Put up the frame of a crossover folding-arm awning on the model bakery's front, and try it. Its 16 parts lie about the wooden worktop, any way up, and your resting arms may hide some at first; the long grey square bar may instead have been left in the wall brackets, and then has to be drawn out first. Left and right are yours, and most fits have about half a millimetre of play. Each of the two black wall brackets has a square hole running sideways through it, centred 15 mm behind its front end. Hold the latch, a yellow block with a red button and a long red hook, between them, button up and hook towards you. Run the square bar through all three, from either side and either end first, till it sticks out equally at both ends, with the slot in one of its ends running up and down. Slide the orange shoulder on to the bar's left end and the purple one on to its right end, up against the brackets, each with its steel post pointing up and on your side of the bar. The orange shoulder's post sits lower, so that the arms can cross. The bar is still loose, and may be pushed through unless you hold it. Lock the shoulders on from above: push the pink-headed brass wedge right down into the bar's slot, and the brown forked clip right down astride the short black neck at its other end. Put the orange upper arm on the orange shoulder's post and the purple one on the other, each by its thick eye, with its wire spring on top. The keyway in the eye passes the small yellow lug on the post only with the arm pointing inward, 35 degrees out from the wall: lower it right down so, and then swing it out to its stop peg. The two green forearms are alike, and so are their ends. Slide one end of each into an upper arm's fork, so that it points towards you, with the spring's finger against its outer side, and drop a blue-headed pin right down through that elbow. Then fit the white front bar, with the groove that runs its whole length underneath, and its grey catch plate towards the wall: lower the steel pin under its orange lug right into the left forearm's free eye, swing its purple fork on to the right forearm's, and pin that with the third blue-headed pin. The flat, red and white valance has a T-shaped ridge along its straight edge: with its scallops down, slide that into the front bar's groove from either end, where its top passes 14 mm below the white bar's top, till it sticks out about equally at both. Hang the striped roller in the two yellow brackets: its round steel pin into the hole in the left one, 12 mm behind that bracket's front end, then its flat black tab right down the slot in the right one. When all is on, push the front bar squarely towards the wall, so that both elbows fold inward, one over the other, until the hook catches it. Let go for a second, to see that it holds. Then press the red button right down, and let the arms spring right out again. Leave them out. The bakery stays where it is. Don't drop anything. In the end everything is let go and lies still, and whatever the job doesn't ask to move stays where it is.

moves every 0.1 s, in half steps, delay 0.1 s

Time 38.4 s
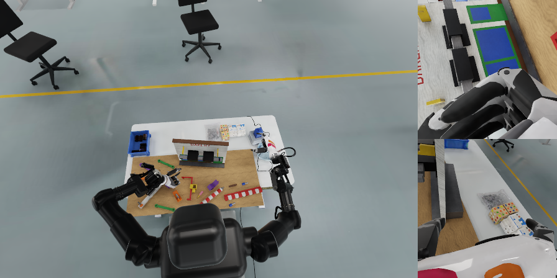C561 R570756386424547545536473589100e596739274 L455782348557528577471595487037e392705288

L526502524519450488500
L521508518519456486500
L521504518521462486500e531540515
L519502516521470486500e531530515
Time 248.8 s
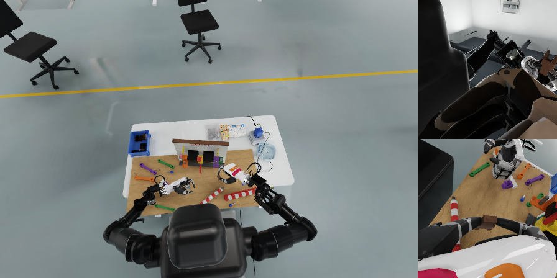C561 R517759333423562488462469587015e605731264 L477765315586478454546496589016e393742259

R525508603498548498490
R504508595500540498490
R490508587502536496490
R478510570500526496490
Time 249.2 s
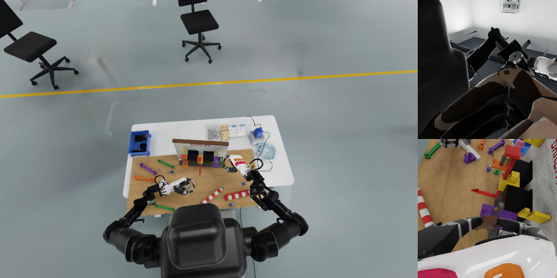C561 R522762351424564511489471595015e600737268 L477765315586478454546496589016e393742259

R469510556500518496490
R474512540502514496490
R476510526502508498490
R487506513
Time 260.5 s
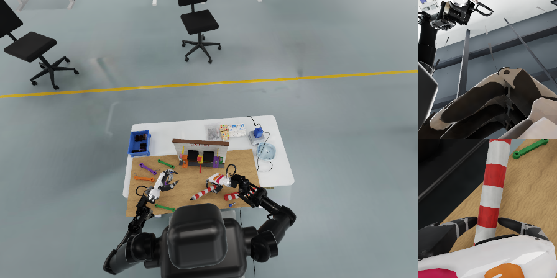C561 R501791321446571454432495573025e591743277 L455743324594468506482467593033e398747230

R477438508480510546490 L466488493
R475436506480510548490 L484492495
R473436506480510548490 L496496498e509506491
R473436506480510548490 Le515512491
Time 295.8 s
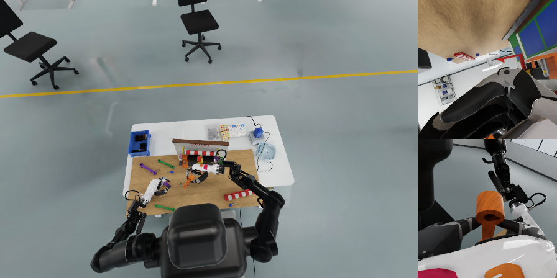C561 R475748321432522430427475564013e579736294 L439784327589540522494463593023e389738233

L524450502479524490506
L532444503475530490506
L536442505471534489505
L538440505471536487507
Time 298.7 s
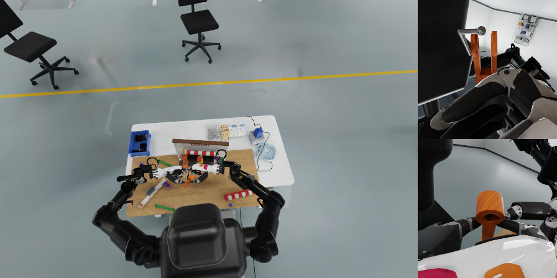C561 R475748321432522430427475564013e579736294 L468751325581496441559519579032e386723274

L505500494
L505500494e494484501
L505502494e494482501
L502494500
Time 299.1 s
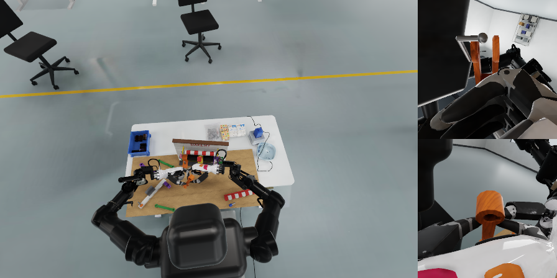C561 R475748321432522430427475564013e579736294 L469752323581496441559520578032e385722274

hold
L502500496
L504500496
L505500494
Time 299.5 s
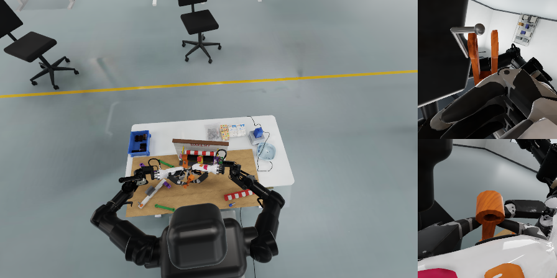C561 R475748321432522430427475564013e579736294 L470751323581496441559519579032e385721274

L502502496
L498502498500498502494e496488500
L496502500500498502494e496488500
L496496504
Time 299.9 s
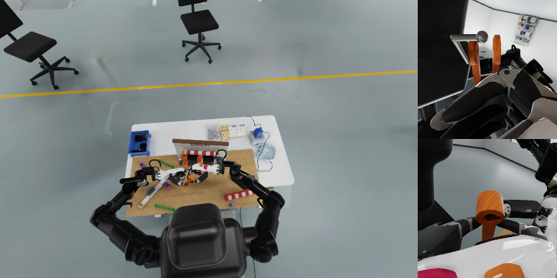C561 R475748321432522430427475564013e579736294 L471752322581496441558520579032e385720274

hold
hold
hold
L498502500500500500471
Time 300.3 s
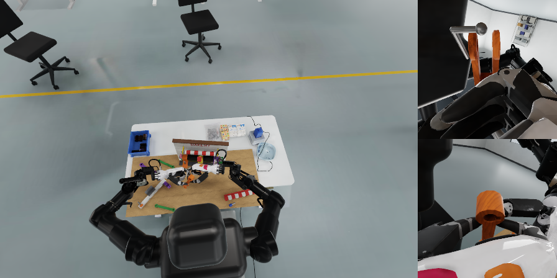C561 R475748321432522430427475564013e579736294 L471751323581497441558519579032e385720274

L500502500498500500471
L500502500498500500481
L500502500500500502481
L500500500500500502481
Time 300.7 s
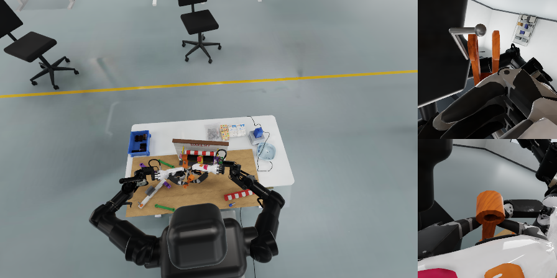C561 R475748321432522430427475564013e579736294 L471751323581496442558520579024e385720274

hold
hold
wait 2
R500500500500500500514
R500500500500500500508
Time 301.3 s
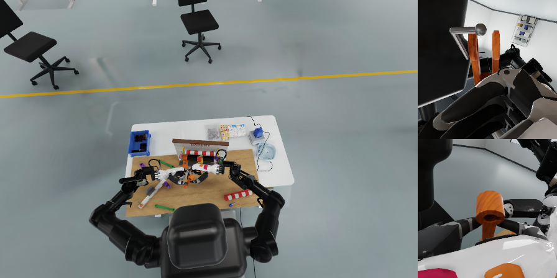C561 R475748321432522430427475564013e579736294 L471751323581497442558520579024e384719274

hold
hold
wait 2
R500500500500500500509
R500500500500500500509
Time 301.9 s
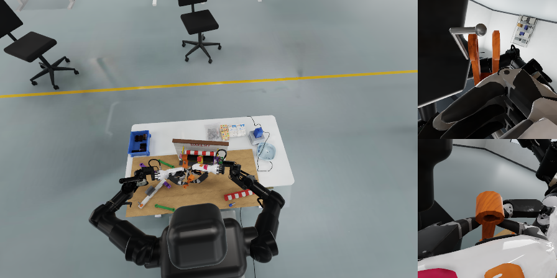C561 R475748321432522430427475564015e579736294 L471751322581497442558520579024e384719274

R500500500500500500506
hold
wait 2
R500500500500500500507
R500500500500500500507
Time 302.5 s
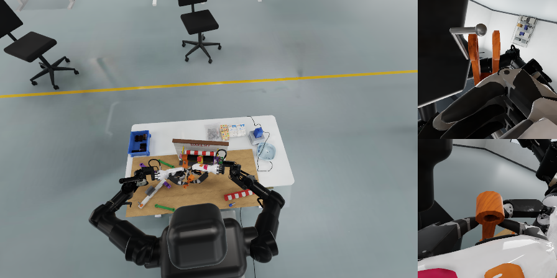C561 R475748321432522430427475564019e579736294 L471751322581497442558520579024e384719274

R500500500500500500505
hold
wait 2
R505498506
R511496513
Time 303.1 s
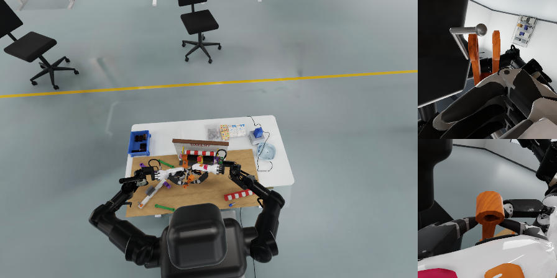C561 R475748321432522430427475564021e579736294 L471751322581497442558520579024e384719274

R522490526
R531486535
R520492526
R505498510
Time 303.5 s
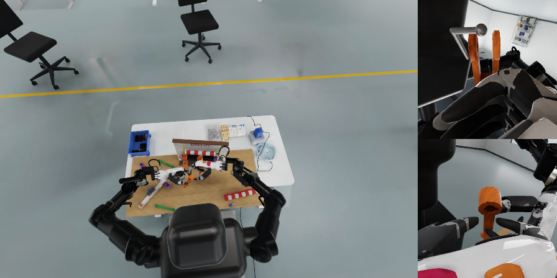C561 R479746325432521430427475564021e580734295 L471751322581497442558520579024e384719274

hold
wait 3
R516502503502502504500
R534506507503506508500
R561498515501508508500 L499496506494494497490
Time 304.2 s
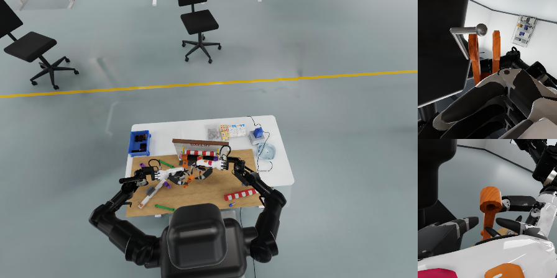C561 R481746327431521431428473564021e581734294 L471751322581497442558520579024e384719274

R577486517499506508500 L499492510488488495490
R579466517500504502500 L497500514480478494490
R577452513501500494500 L494510520473472492490
R564444506501498492500 L494518522467466491490
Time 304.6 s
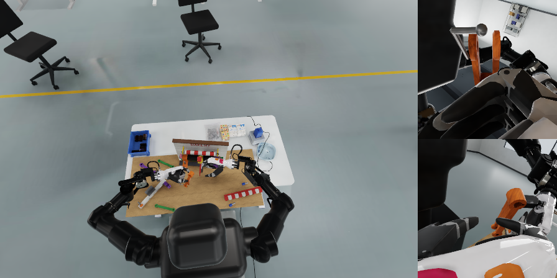C561 R496741329428518433431471566021e589731290 L471750326587487453549526583024e383719272

R550448502501498492500 L496522524463462489490
R538462497501496492500 L496526522463464489490
R530472497501496494500 L496528524463464489490
R516484497 L496526524463462489490
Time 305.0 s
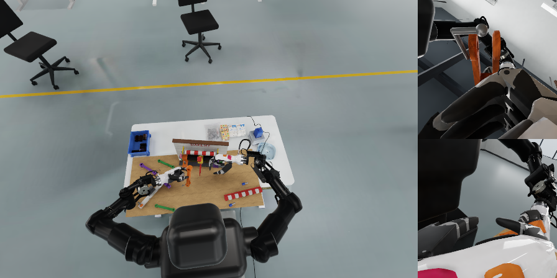C561 R506732329432522430427475564021e594723289 L470753331594471484528545585024e382721268

R506494501 L498526522463462489490
L498526522463464489490
L500526522463464487490
Re506484501 L504526522463464487490
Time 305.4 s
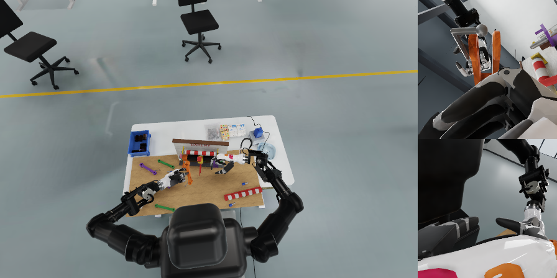C561 R507731329432522430427475563022e595722289 L470758337591464520509565575024e382724265

Re506482501 L504526522463464487490
L504524522465464485490
L506526523465464485490
L508528523463464487490
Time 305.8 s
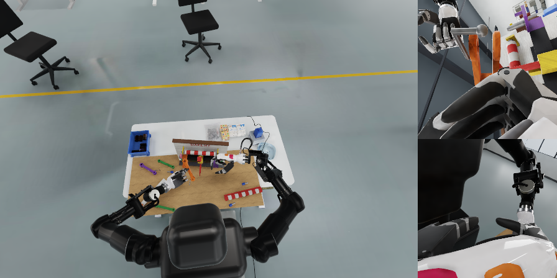C561 R507731329432522430427475563022e595720289 L469762342579465550498580559024e385729265

L508526523463464487490
L510524521467466487490
L513526517469470487490
L513526513475476488490
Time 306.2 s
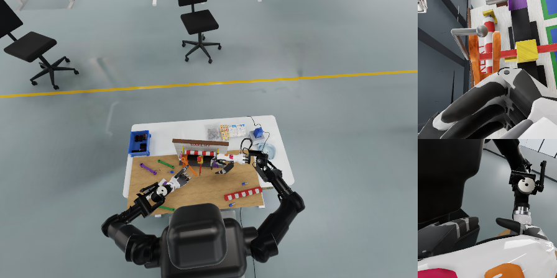C561 R507731329432522430427475564022e595720289 L469766348558476578492593535024e392738266

L508520519481480492490
L502518518486484495490e511490535
L500514518494490497490
L499508510496494498490
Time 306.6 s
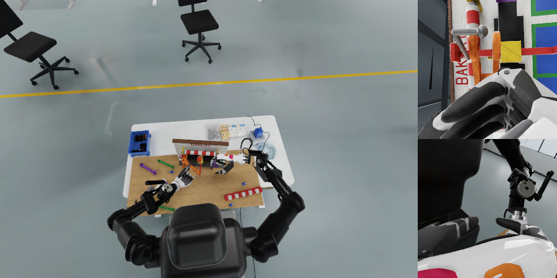C561 R507731329432522430427475564022e595719289 L471772351543486589494598518024e396739273

Re502490500 L502502502
Re502490500
hold
hold
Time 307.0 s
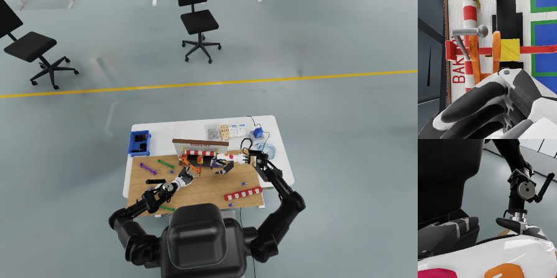C561 R507731329432522430427475564022e595719289 L471772352541487590495598516024e397740273

hold
hold
hold
hold
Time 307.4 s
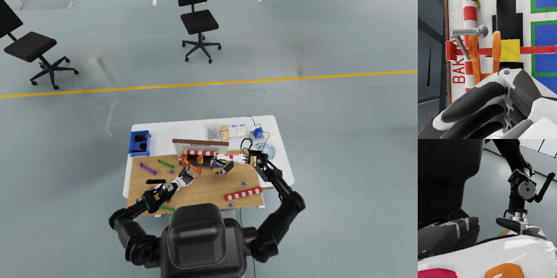C561 R507731329432522430427476563022e595719289 L471772352541487590495599516024e397740273

hold
L498500500496502496490
L498500498491502489490
L494502501495500494490
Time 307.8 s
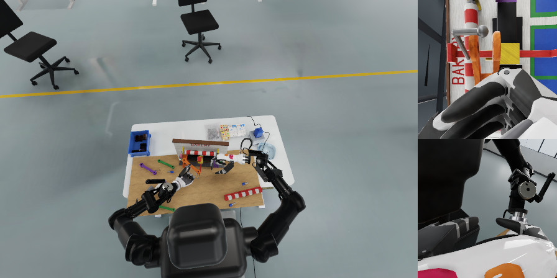C561 R507731329432522430427475564022e595718289 L472772351542488590498599514024e397739273

L494504503e486470519
L496506504e486464525
L489494515
L493500509
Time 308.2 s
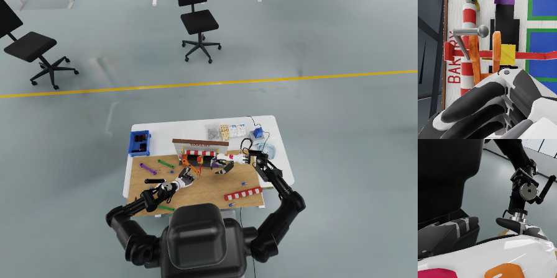C561 R507731329432522430427475564022e595718289 L471774351542489590500599512024e395735276

L496506504
L498506504e494474520
L498508502e494470524
L493500511
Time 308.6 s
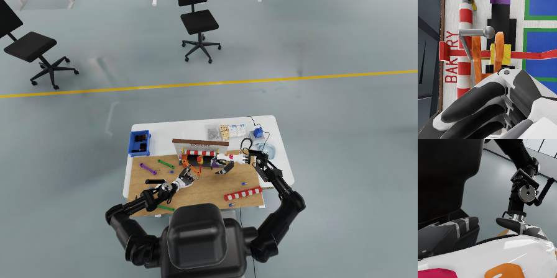C561 R507731329432522430427475564022e595718289 L472776351542489590500599512024e394733277

L493504509
L498506504
L500506502e499484514
L500508502e499482516
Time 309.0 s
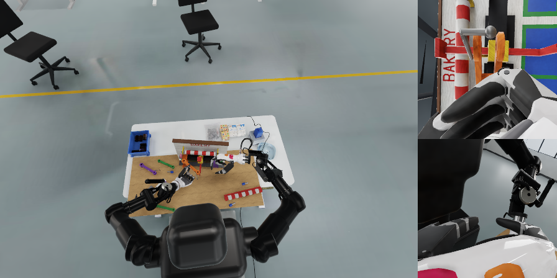C561 R507731329432522430427475564022e595718289 L471777352541489590500599512024e394731279

L497504506
L500506504
L500506504
L500508502
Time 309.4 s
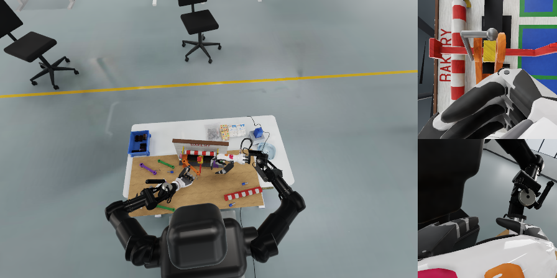C561 R507731329432522430427475564022e595718289 L471779352541489590500599512024e394730281

L500508502
L498506502e501490508
Le499488508
L500496504
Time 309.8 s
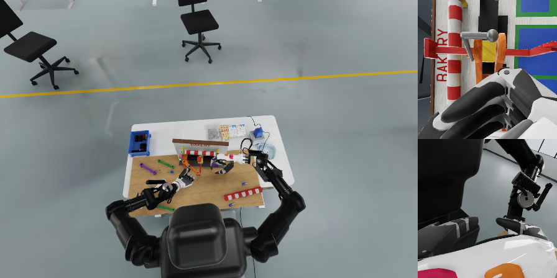C561 R507731329432522430427475564022e595718289 L471780352541489590500599512024e395730281

L500496504
L500496502
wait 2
L500502502498500498490
L500508502495498494490
L500512502496498496490
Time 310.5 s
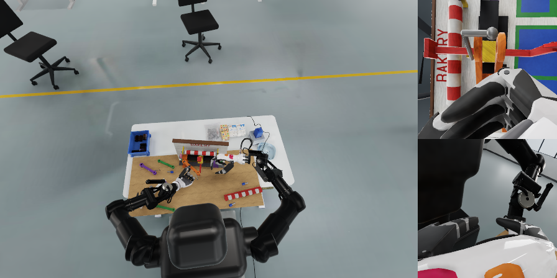C561 R507731329432522430427475564022e595718289 L471780353541489590501599511024e395729282

L498514502
L498516500
L496516500
L496518498
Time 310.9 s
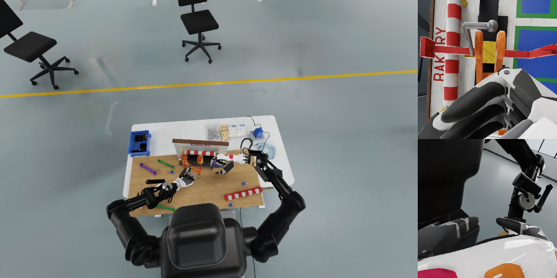C561 R507731329432522430427475564022e595718289 L471781353541489590503599511024e395729282

L496518498
L496516498
L496518498
L496520498
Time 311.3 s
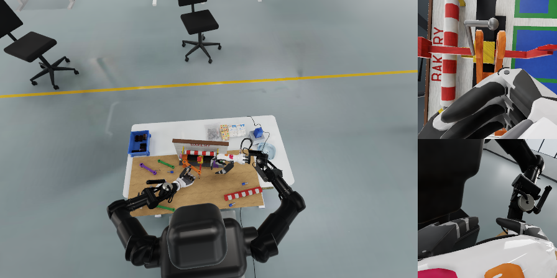C561 R507731329432522430427475564022e595718289 L471782354541488590503599511024e396730282

L494520497
L496514498
L498514498502498504490
L500516498503498506490
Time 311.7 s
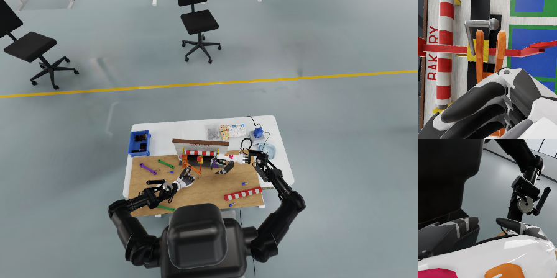C561 R507731329432522430427475564022e595718289 L471784354541489591502599511024e396731282

L500514496
L500510496
L500508496
L500506496
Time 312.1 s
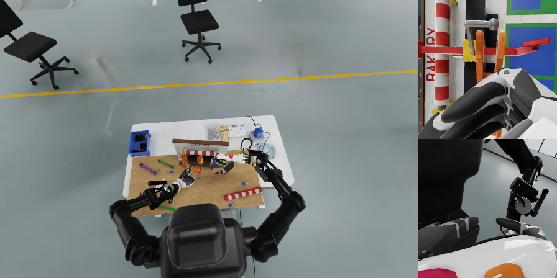C561 R507731329432522430427475564022e595718289 L471786354540488591500599513023e397731282

L498506496
L498506496
L500506496
L500504496
L500504496
L500504498
L500504498
L500504498
L500504498
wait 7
L497502494500516502490
L495502490500530504490
L491502489499532506490
L489502491500530504490
L489500491500528504490
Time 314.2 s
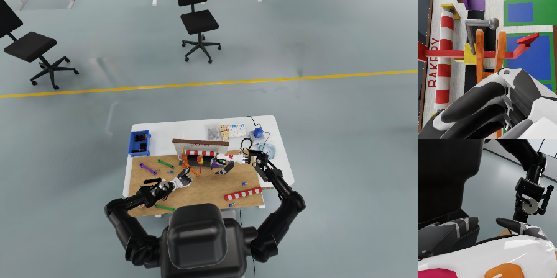C561 R507731329432522430427475564022e595718289 L469786352556489582500599514023e394726283

L489502493500526504490
L491502493500524504490
L490502495500522504490
L490500495500522504490
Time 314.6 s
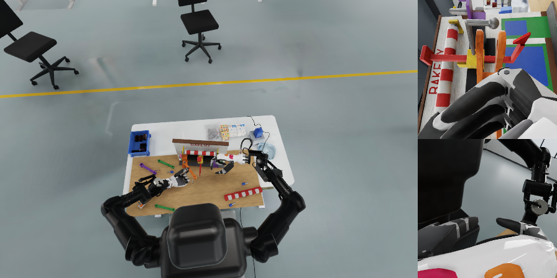C561 R507731329432522430427475564022e595718289 L467786351570490570501599514023e393722284

L490500495500522504490
L492502497500516504490
L492502497502516504490
L492502497502520504490
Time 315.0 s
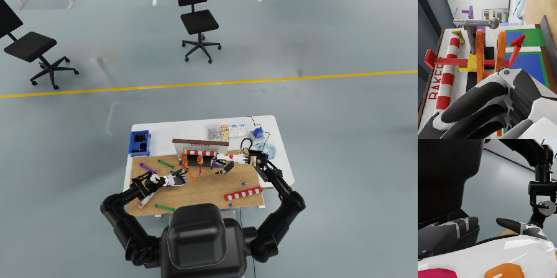C561 R507731329432522430427475564022e595718289 L466786350579491560501599514023e393719286

L492500497500520504490
L492500499500518504490
L492500499502520504490
L494502499502514502490
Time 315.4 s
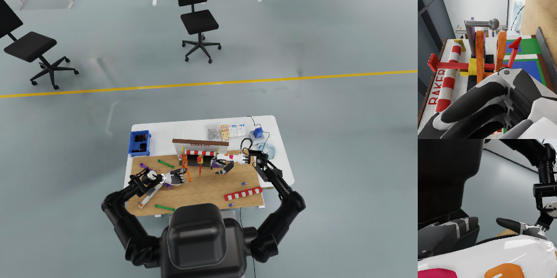C561 R507731329432522430427475564022e595718289 L464786350587492549501599513023e394718288

L496500502502508502490
L498500500502506502490
L498500500502506502490e509484515
L498500502500506502490e511480517
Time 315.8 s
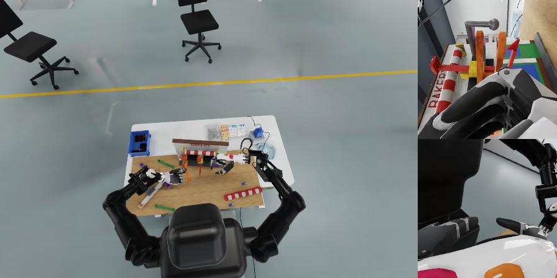C561 R507731329432522430427475564022e595718289 L463786350589492544502599514023e395717289

L498500502502508504490
hold
hold
hold
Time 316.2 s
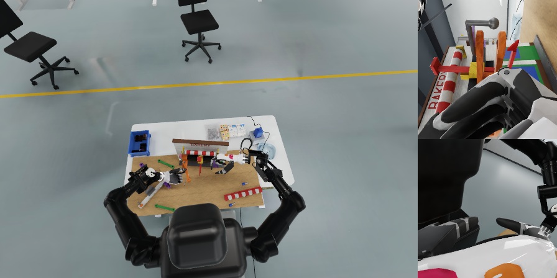C561 R507731329432522430427475564022e595718289 L463786350591492542502599514023e397715291

hold
L498500500500502502514
L498500500500502502507
hold
hold
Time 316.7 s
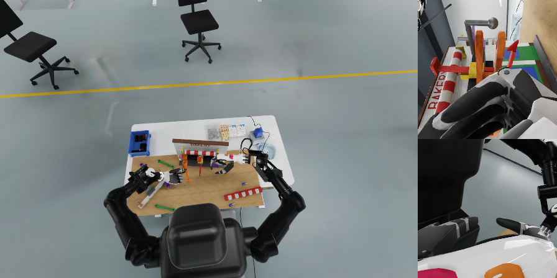C561 R507731329432522430427475564022e595718289 L463786350591493541502599513024e397715291

hold
hold
L500500502500500500509
L500500502500500500509
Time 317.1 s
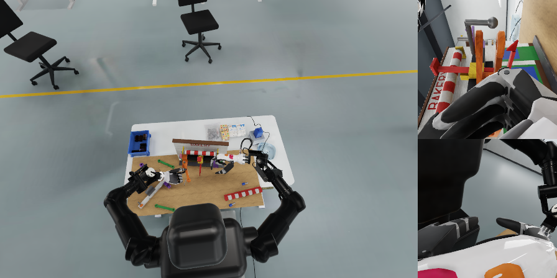C561 R507731329432522430427475564022e595718289 L463787350591493541501599513025e397715291

L500498502502500500506
L502496502
L502496502
L502496500
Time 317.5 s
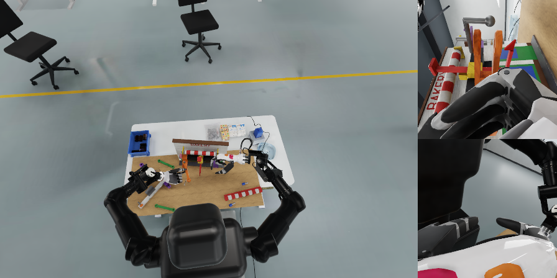C561 R507731329432522430427475564022e595718289 L462787350591494541500599514028e397715291

L502496500500498498507
L502498502500498500507
L500500502500500500505
hold
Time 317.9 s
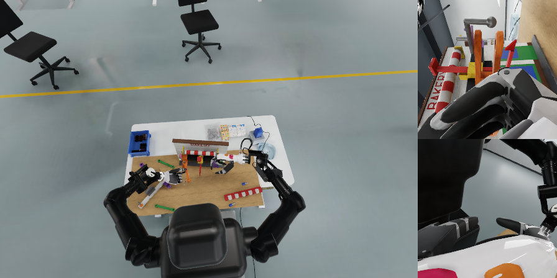C561 R507731329432522430427475564022e595718289 L462787350591494541501599513032e397715291

hold
hold
L494500495
L485500493
L467502485
